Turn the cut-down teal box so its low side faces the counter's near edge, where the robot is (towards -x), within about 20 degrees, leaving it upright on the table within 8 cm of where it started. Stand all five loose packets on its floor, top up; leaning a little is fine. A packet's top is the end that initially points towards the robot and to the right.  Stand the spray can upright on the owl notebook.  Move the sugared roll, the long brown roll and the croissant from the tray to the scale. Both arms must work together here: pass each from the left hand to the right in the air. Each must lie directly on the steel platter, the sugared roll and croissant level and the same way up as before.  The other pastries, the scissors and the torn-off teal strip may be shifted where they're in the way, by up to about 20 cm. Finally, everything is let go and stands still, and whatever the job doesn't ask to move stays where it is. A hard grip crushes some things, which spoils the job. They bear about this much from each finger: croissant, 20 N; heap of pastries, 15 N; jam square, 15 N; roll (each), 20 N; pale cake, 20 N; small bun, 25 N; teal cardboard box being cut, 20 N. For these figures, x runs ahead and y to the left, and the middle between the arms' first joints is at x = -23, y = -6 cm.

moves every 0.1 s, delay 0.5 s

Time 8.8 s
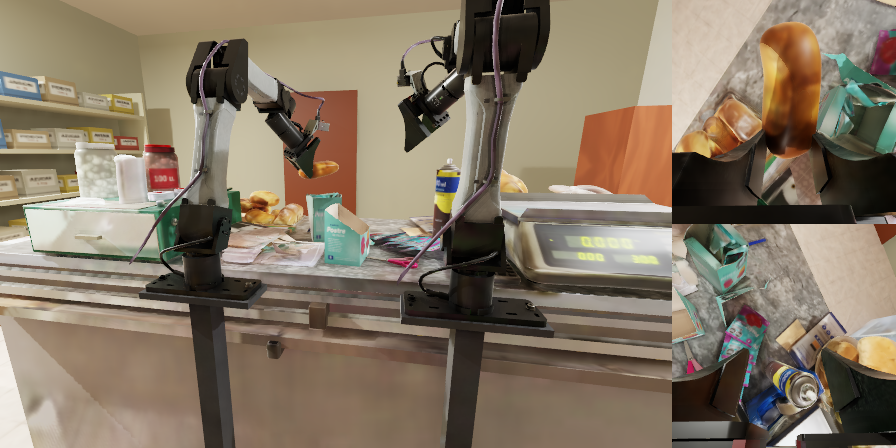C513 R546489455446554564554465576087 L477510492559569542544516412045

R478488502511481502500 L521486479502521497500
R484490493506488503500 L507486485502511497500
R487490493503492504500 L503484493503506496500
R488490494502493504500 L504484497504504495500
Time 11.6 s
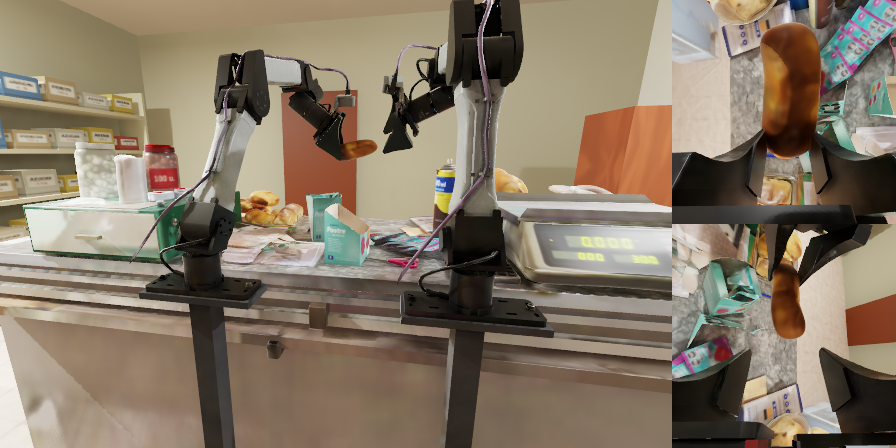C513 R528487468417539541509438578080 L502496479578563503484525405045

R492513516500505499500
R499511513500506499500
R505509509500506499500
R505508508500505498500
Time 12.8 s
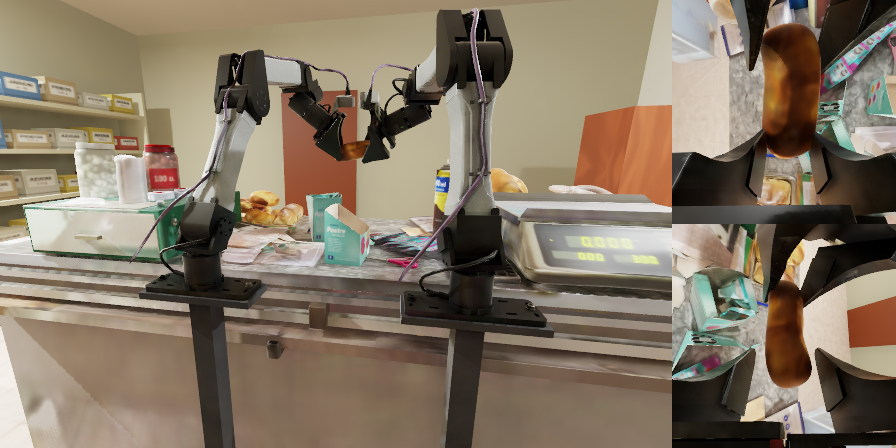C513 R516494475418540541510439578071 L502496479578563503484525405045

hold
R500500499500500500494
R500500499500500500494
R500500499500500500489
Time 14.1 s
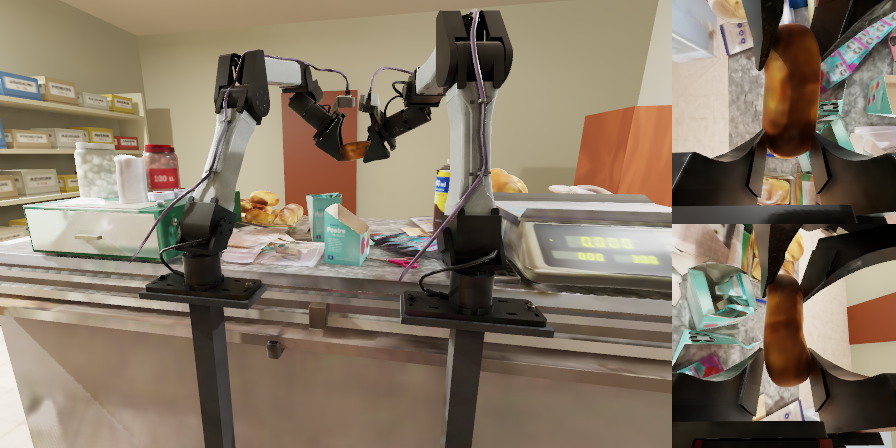C513 R517495476419540543511438578050 L502497479578563503484524404045

R500500498499500500489 L501499502
R500500498499500500489 L500498502
R499500498499499500489 L501499502
R499500498499499500494 L501499501
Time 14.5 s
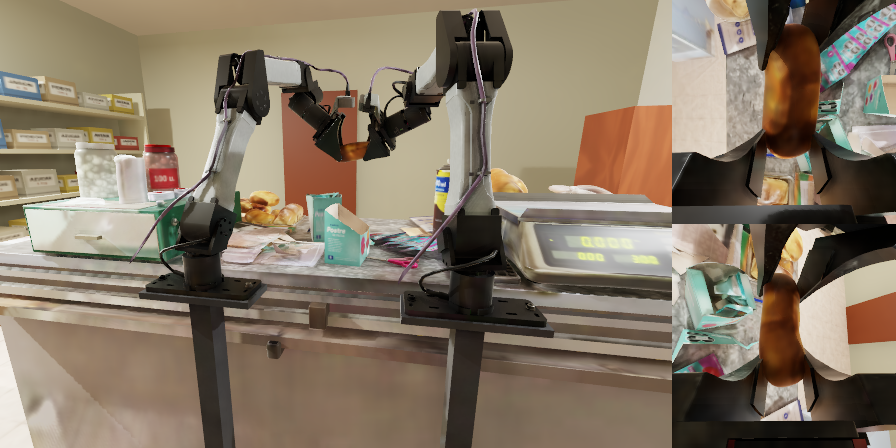C513 R517495476419540543511438578035 L502497478577563502484523404045

R499500498499500500494 L501499502
R499500498499500500494 L501499502
R499500498499499500504 L500499501
L500499501
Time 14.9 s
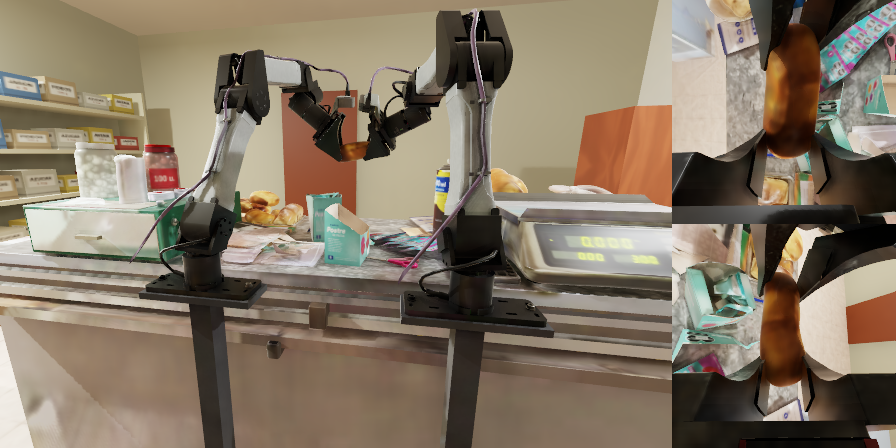C513 R517495476419540543511438578031 L502497478577563502484523404043

L500499501
hold
hold
hold
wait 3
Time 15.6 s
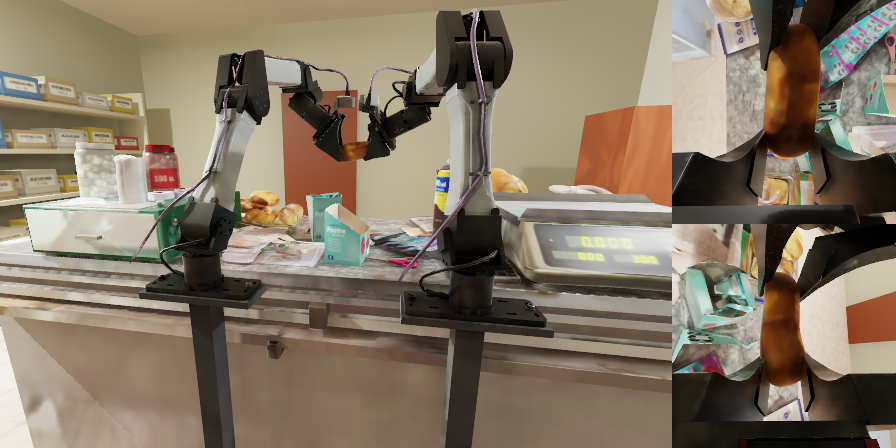C513 R517495476419540543511438578031 L502497478577563502484523404043

hold
hold
hold
L500499502501500500540
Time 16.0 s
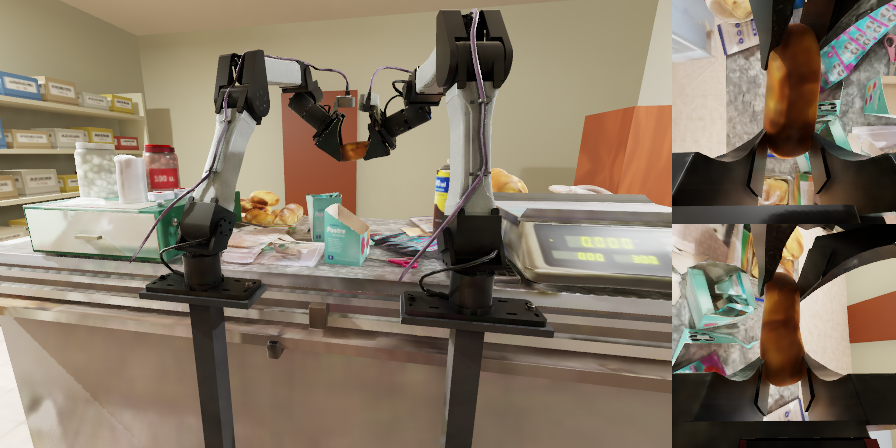C513 R517495476420541543511439578031 L502497478578563502484523404043

L500499502501500500540
R499499502 L500500500500500500531
R500496505503500501500 L500501497499500500506
R501496506504501500500 L500501496
R501496506504501500500 L500501495
R501496506504501500500 L500501495
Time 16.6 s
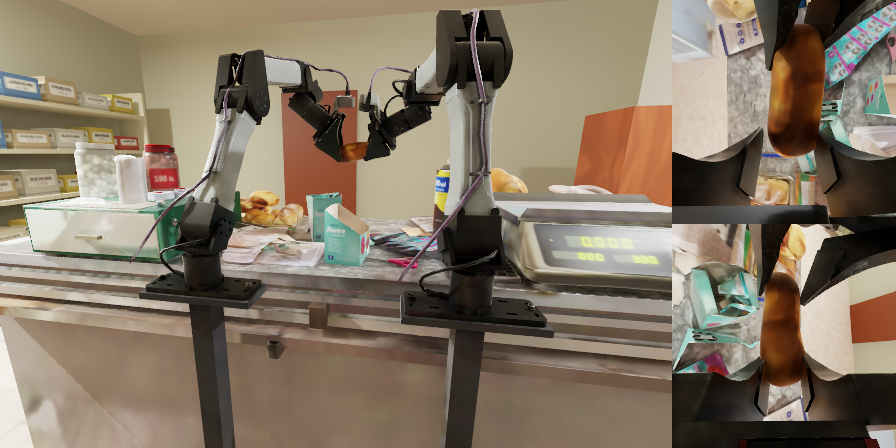C513 R517496475419542542510440580031 L502497479578563503484525404069

R501497505503501500500 L500500495
R501499503 L500499496
R501500502 L500498496
R501502500 L491490496
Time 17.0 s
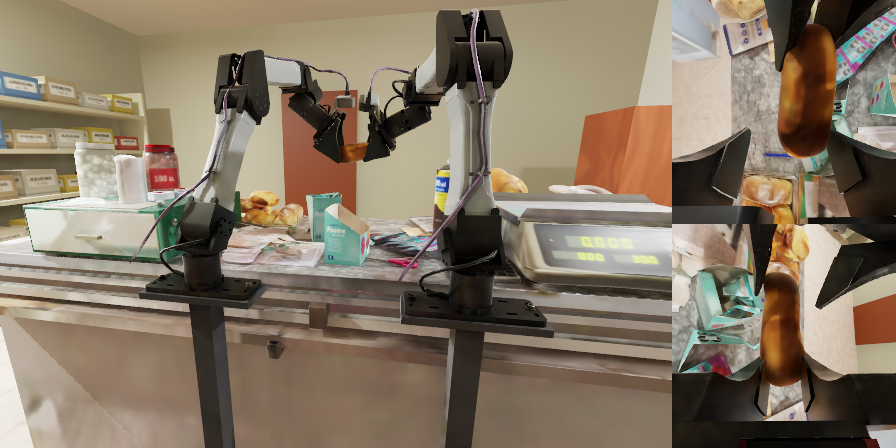C513 R516496475419542541510441580031 L502497480578563504484526405086

R501503500 L482483496
R515494492494510507500 L472477499500496500500
R528486485489519514500 L467476501500493500500
R539475478485526520500 L470488501498487500500
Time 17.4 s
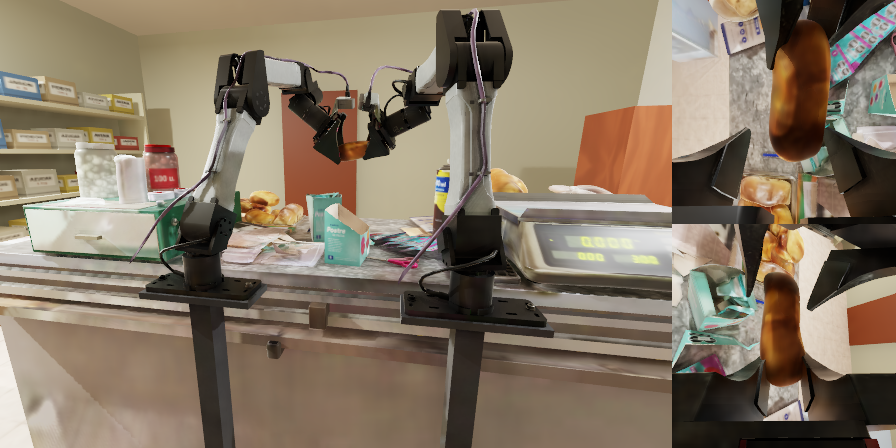C513 R516495476419540542510438578031 L502497480578563503484525404086

R547455478487531522500 L475492502498483500500
R547447479489533523500 L480496504499479500500
R546453478487533524500 L484497515502476500500
R551465477485535523500 L484501522503474500500
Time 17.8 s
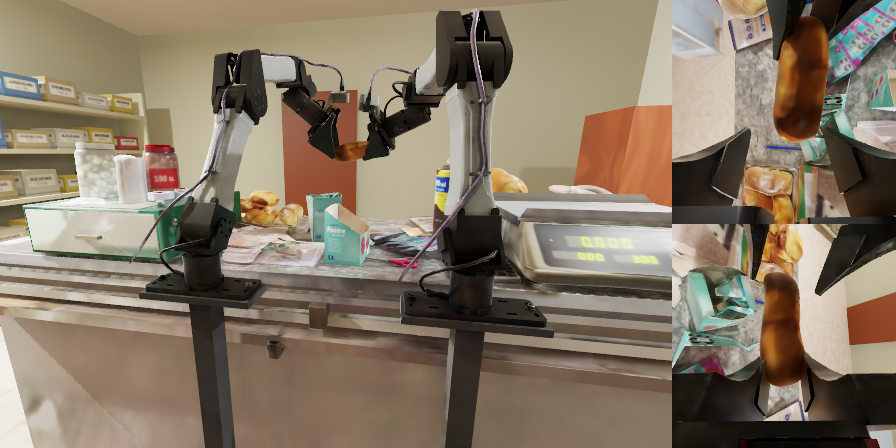C513 R516495476419539543511439578031 L498493481578563506486527405086

R557472476484537522500 L484502527503473500500
R567480472486540519500 L483502528504472499500
R574485467488542516500 L482500529504471499500
R581493463489544512500 L481500528504471499500
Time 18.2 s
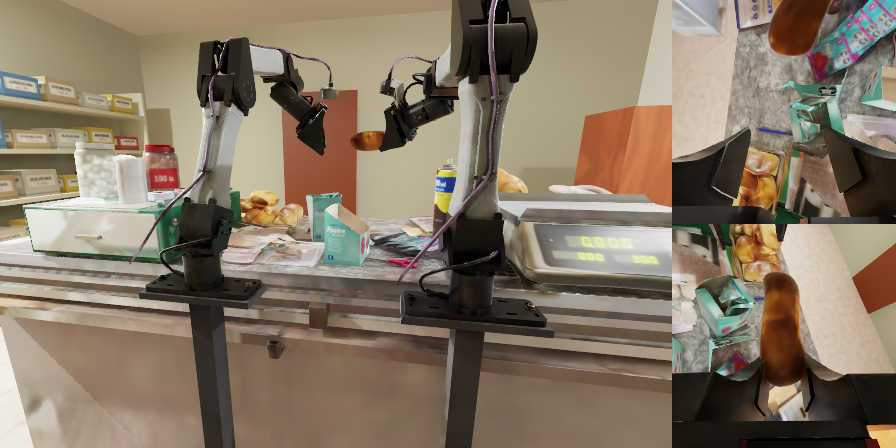C513 R530488468426531560546459579030 L488491479575564516501523403086

R584498460488544510500 L480499529504471498500
R585504458488544510500 L478503529504471498500
R586507456487544509500 L477506529503471497500
R587511455489542507500 L475509531502471496500
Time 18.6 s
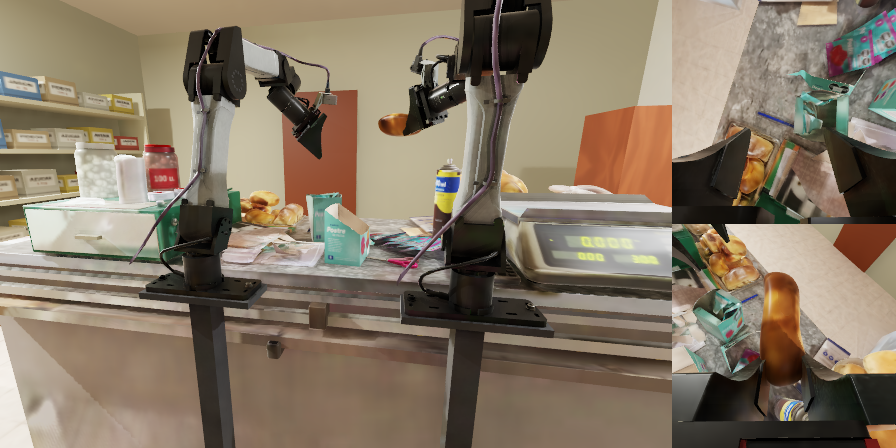C513 R548479461444526579577480561030 L484495482568566532524522405086

R588512455491540505500 L473510532502471495500
R587516458494534500500 L471516533500472494500
R586522462496528497500 L470521533499474492500
R585534469497522494500 L470526533498476491500
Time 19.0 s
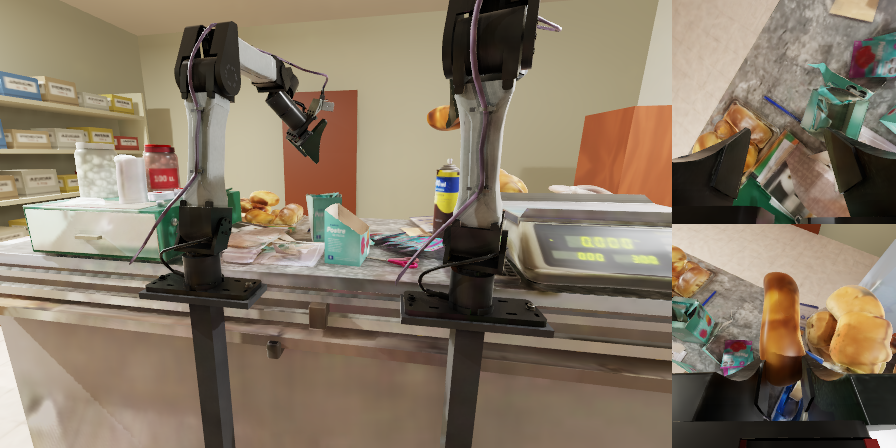C513 R574477450479530593597492524030 L479498486557567547546521414086

R586540473498518490500 L471533533497478490500
R585538475500514486500 L473539534495480489500
R585531477502512482500 L474545534494481489500
R586525478503511479500 L474547534493482488500
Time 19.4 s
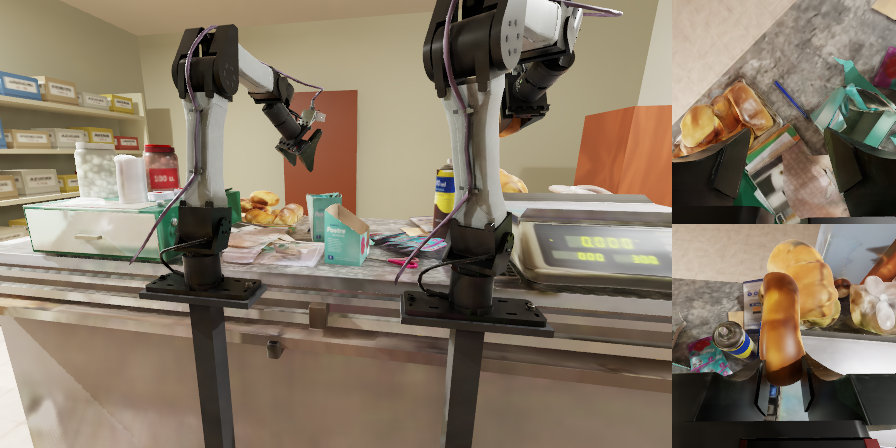C513 R598481439510536593600497491030 L472504490547568557564518426086

R585523479503509479500 L475546532494483488500
R585522479502509478500 L476544531494484487500
R585522478502510478500 L477544530494484487500
R560507485502507481500 L487533524496489490500
